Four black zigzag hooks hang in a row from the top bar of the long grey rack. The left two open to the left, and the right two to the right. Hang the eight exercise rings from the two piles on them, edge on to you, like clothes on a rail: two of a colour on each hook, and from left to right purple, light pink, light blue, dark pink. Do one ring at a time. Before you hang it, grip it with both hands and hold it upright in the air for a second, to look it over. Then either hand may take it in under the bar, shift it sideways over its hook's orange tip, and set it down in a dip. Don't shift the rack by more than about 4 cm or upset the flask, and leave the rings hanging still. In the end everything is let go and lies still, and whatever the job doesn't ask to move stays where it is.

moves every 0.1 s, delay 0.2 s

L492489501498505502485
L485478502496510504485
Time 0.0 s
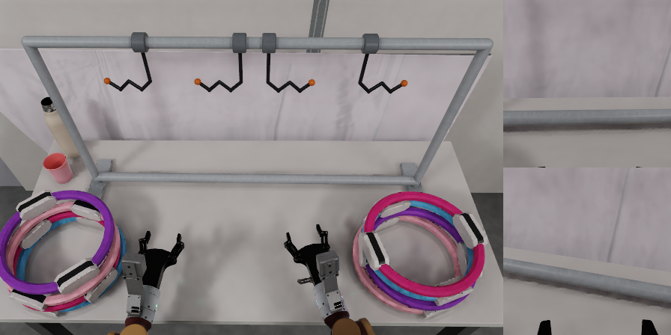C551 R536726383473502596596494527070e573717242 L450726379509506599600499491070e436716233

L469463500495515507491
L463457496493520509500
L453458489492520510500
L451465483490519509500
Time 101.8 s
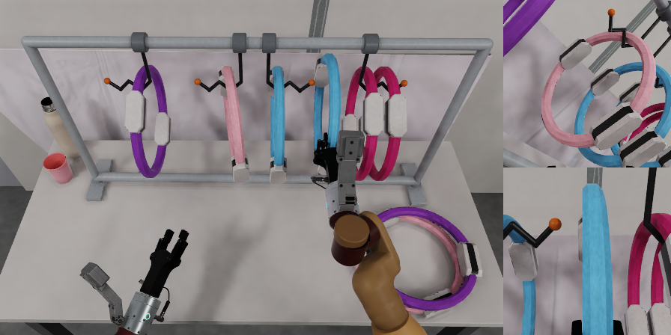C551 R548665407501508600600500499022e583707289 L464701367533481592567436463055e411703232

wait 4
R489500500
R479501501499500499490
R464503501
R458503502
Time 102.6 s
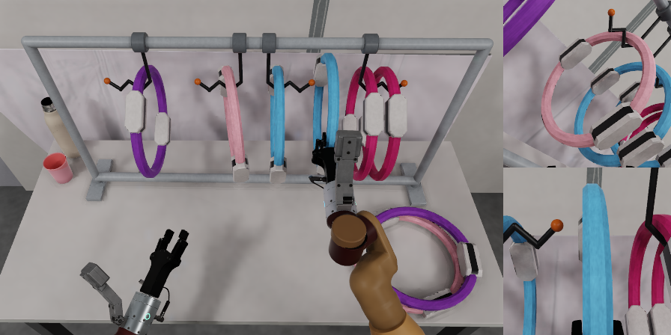C551 R545665407502509600600500498022e581707290 L464701367533481592567436463055e411703232

R465512501
R479519500
R492523500
R496521499
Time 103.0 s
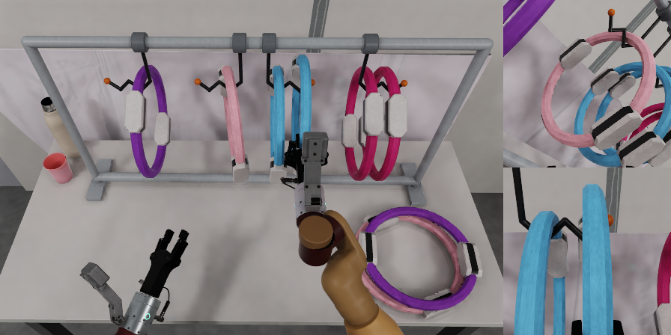C551 R532668407501508600600500499022e574708292 L464701367533481592567436463055e411703232

R499516499
R500512499
R500508500
R500505500
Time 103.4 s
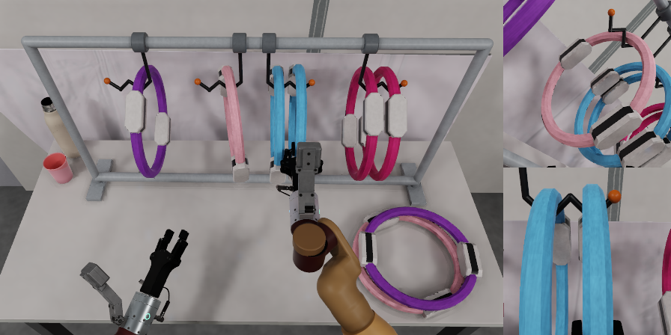C551 R531673407501509600600500499022e574709290 L464701367533481592567436463055e411703232

R499503499
R499503499
R499503499
R499503499
R499503499
R499503500
R500502500
R500502500
R499502500
R499502500
R500502500
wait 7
R500501500500500500515
R500500500500500500515
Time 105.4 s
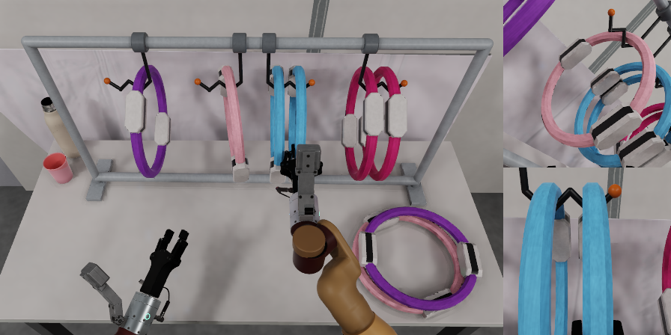C551 R532674407501509600600499499022e575709289 L464701367533481592567436463055e411703232

R500498500501500500513
R501494501
R501495500
R501496500
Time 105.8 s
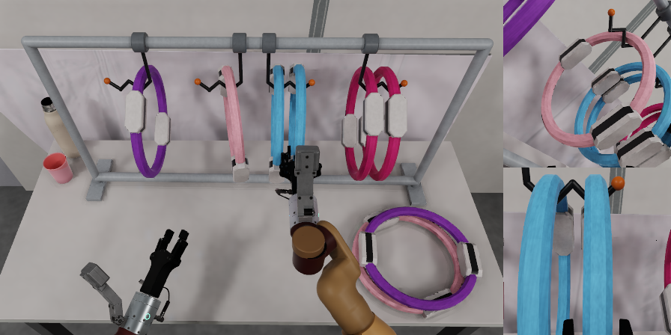C551 R531676407501510600600499499035e575709289 L464701367533481592567436463055e411703232

R501497500
R500496486
R499495471
R511510461496497501500
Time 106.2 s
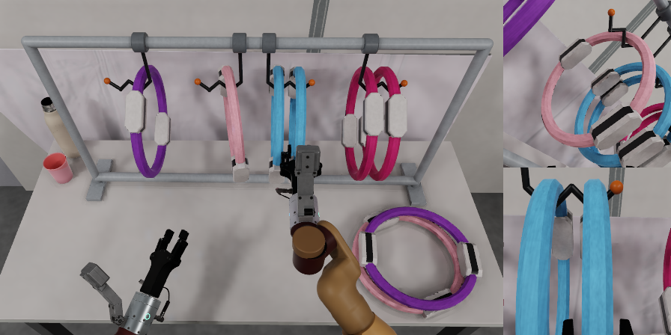C551 R532674405501508600600499499036e577710287 L464701367533481592567436463055e411703232

R524524458492494501500
R540536467490494500520
R545542477488493500520
R551545480487493499514
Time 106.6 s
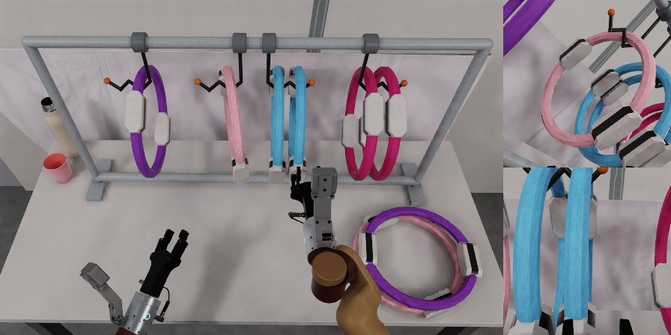C551 R539682391493517598600501507042e587711274 L464701367533481592567436463055e411703232

R552543478488493498500
R551542473487494498500
R549541469486494497500e534471454
R545537463486493497500
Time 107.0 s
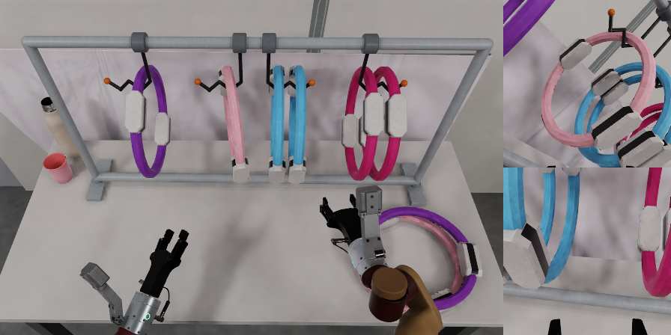C551 R558699383482535592598502519056e605703256 L464701367533481592567436463055e411703232

R544537458485493497500
R537531461487495496500
R530525465489496496500
R520518473492497497500
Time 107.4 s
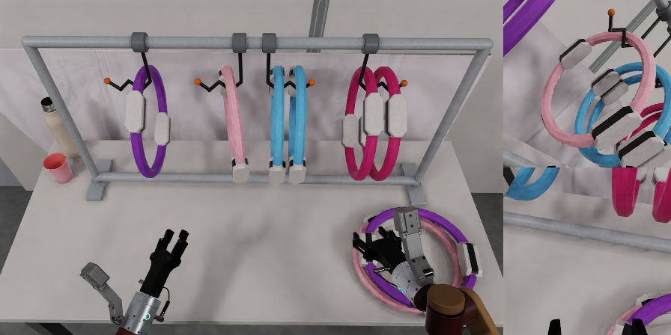C551 R575712368474552582596502529056e616691241 L464701367533481592567436463055e411703232

R515513480494498498500
R507507489496499499500
R503503496
hold
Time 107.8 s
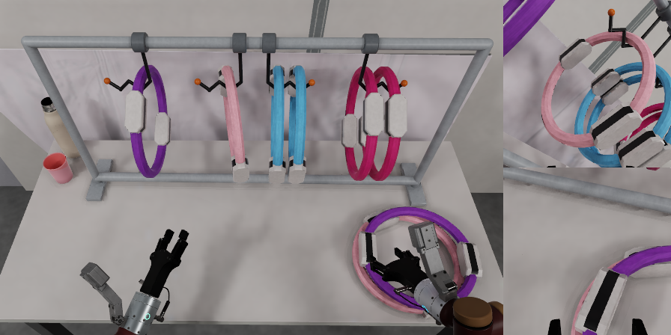C551 R581717360473559576595502532056e619684234 L464701367533481592567436463055e411703232

hold
hold
R501513496499496500500
R501525492499492499500
R503539489497488498500
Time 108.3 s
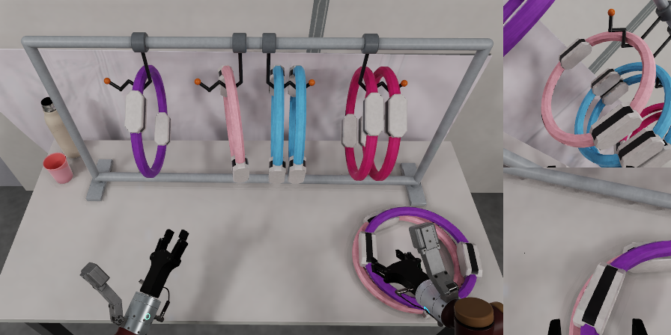C551 R580718360471559575594502535056e620682234 L464701367533481592567436463055e411703232

R501546488495484498500
R503541493496490499500
R502533498498498499500
R498521502
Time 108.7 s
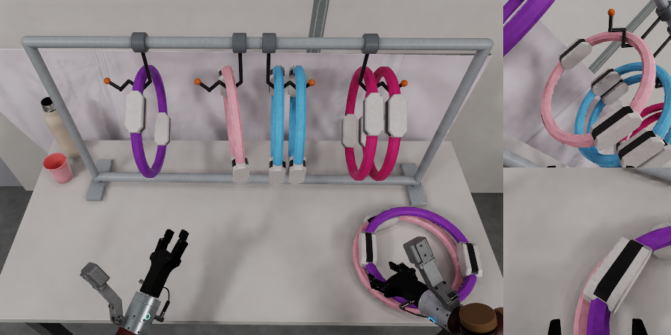C551 R581733357460562567586501550056e623678235 L464701367533481592567436463055e411703232

R498513503
R500506503500500500460
R501502502500500500460
R501500501500500500460
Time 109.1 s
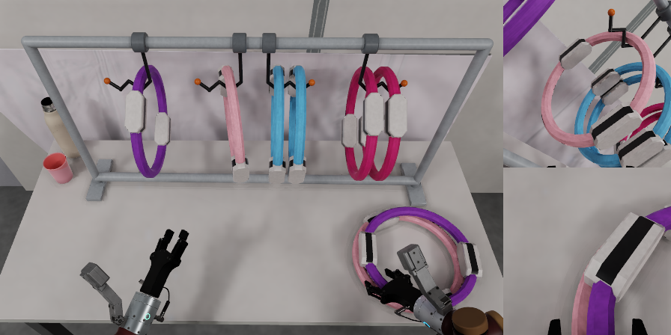C551 R580739357460563567586501550045e623678237 L464701367533481592567436463055e411703232

R500500500500500500474
R500500500500500500478
R500500500500500500478
R500500500500500500478
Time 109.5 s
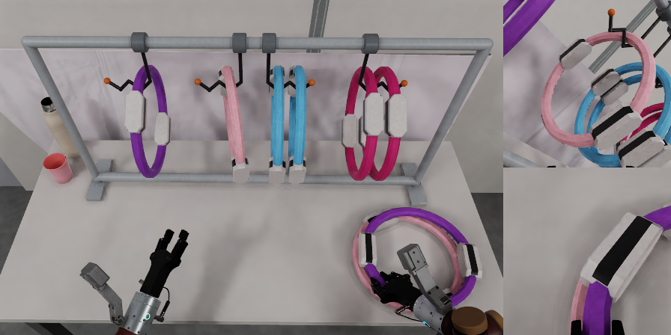C551 R580739357460563567586501550023e623678237 L464701367533481592567436463055e412703233

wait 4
R500485500 L506499499502499502500
R500470500 L512499499503499503500
R476465503509501504490 L519499498505500504500
R451468505517502509490 L522498497507500506500
R435476497519502514490 L524499496508499507500
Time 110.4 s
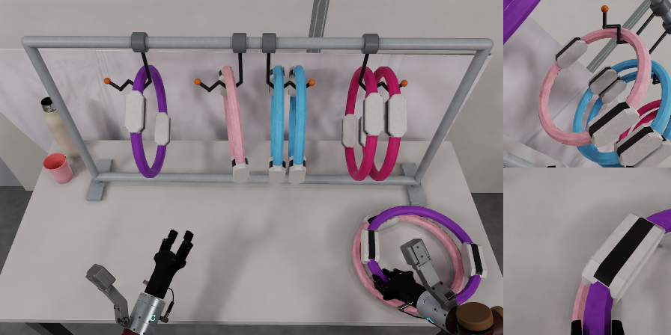C551 R578730358461559570587500549023e621680235 L468701367533478592570441460055e414705233

R434480494519503515490 L524499496508499506500
R436477487518503518490 L525500495507499506500
R439471484519503521490 L525500495507499506500
R447463484517502523490 L525499494508500506500
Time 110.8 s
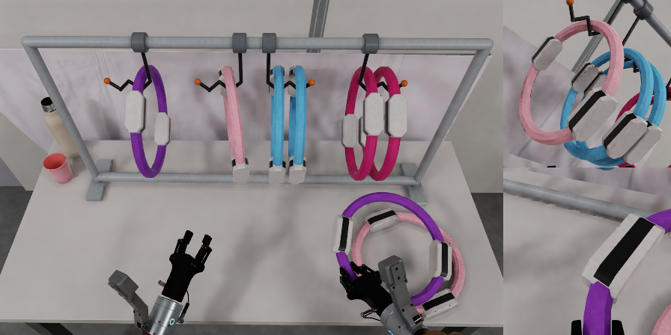C551 R553720356454529584588506547023e611689227 L478701365535472589577454456055e419709235

R452458485515501525490 L525500494508500506500
R460456489512500527490 L525500493508500506500
R465460492509499529490 L525500492509500506500
R473461499507499530490e466521501 L525501491509500506500
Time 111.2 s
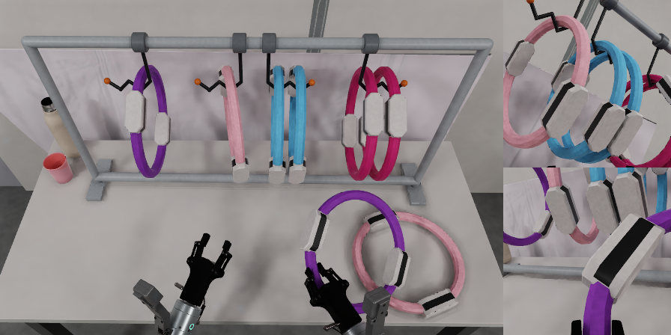C551 R533705349452494587583528548023e598697220 L489701362538466586581467451055e424713237

R476463503504498530490 L526502491509500505500
R485460514503499530490 L525501490509500505500
R490456522503499530490 L525501490509500505500
R500451534503501527490 L525501490509500505500
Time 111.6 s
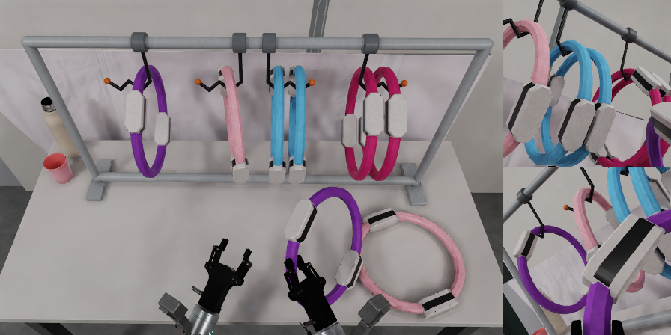C551 R524690350459471586564558551023e585706222 L500701358542458581583482448055e431716238

R507448542503502525490 L526502490509501505500
R510453539503504521490 L522501491508501504500
R508461533502504516490 L518501493506501503500
R505473524501503511490e490509532 L513500495504501502500
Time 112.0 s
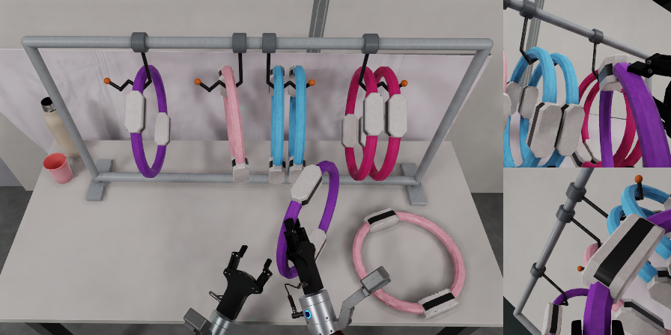C551 R525674363472459587543576549023e573714233 L509702354546453575584494446055e436718240

R503479517501502508490e500506527 L510500496503500501500
R500488508501500504490 L505499498e508502499
R499494502
R500498500
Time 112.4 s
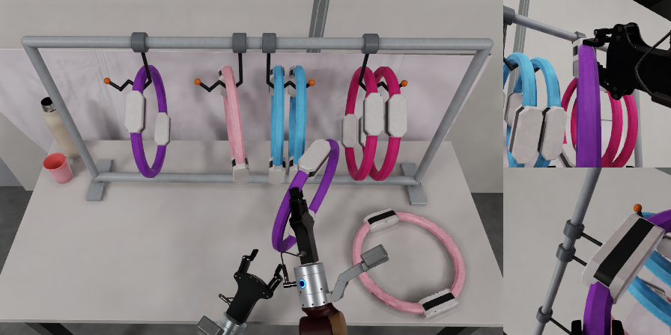C551 R526665373482456588532582548023e567718244 L515702352548450572583500445055e440719240

R500497499
R500497499
R500497499
R500497499
R500498500
hold
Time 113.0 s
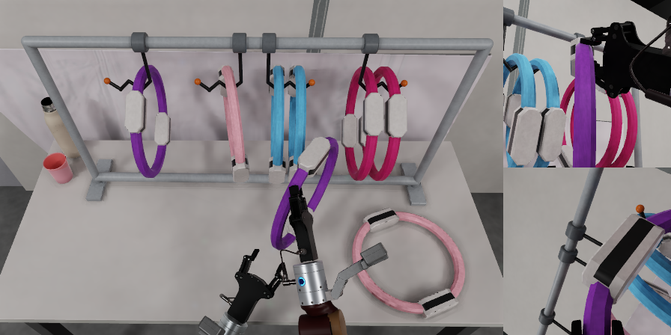C551 R526664373482455588532582548023e567718245 L515702352547450572584500445055e441719240

hold
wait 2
L504492509499500501500
L508485518499499502500
L510479521
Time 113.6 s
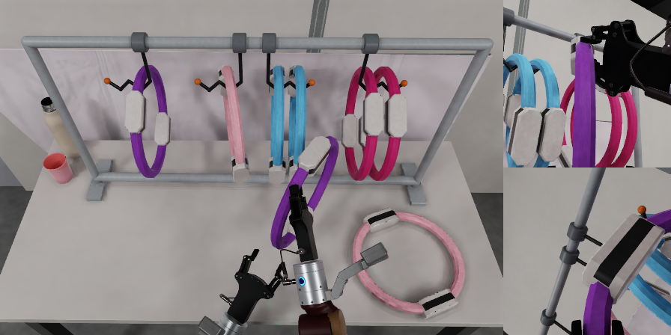C551 R526664373482455587532582548023e567718245 L515702354548452573584500445055e441720241

L511482520
L509488515
L507493510
L504497505499500500460
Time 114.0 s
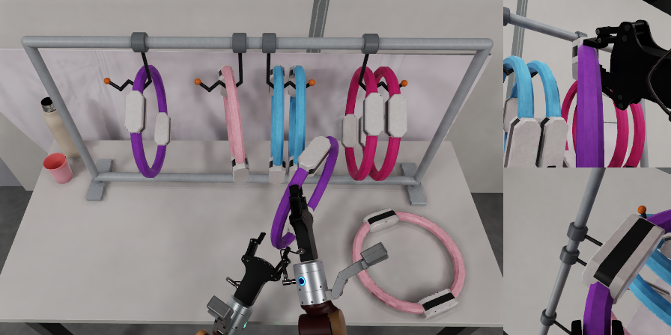C551 R526664373482455587532582548023e567718245 L519695361548451573584501446055e444721246

L502498502499500500460
L501498501500500499460
L501499501500500499476
L501499500500500500479
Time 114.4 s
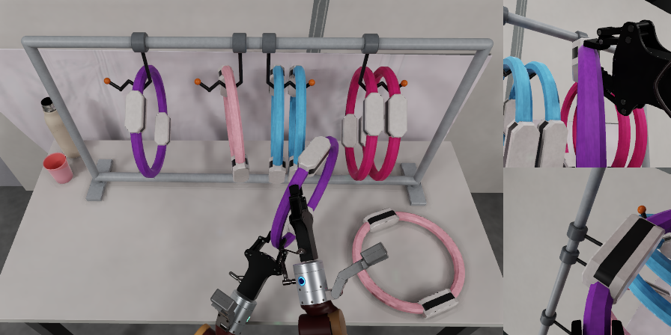C551 R526664373482455587532582548023e567718245 L520695362548452574584501446022e445721247

L501499500500500500479
L501500500500500500479
hold
hold
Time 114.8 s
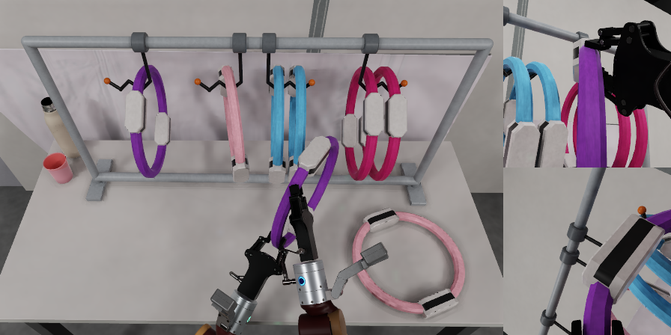C551 R527664373482455587532581548023e567718245 L520695362547452574584500446022e445721247

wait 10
R500500499500500500522
R500500499500500500522
R500500500500500500519
R502501501500501500505 L498497500
R502501501 L498497500
L498497500
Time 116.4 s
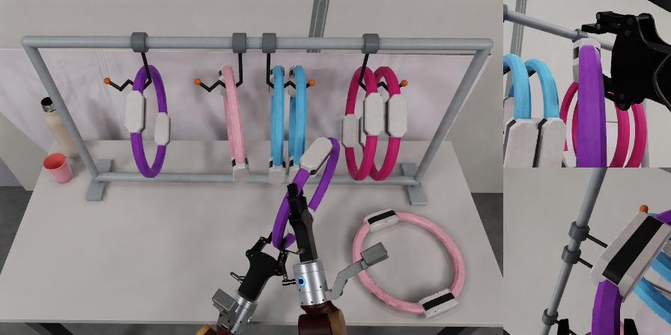C551 R526664373482455587532581549043e567718245 L520695362548452574584501446022e445721247

L498498500
R507502491500500500513
R514503481500500500513
R524512472499500497509 L494504487500501501490
